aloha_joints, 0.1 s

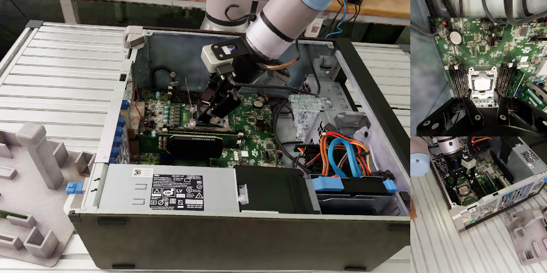R joints 79 -94 149 -153 -119 78, 322 -62 50, 1 -51 -86, 100 -1 2, 60. Camera 810 -105 492, -67 7 -73, 2 100 8
[1.372, -1.638, 2.596, -2.677, -2.071, 1.365, 0.69]

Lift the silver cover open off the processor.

[1.334, -1.659, 2.594, -2.659, -2.023, 1.326, 0.67]
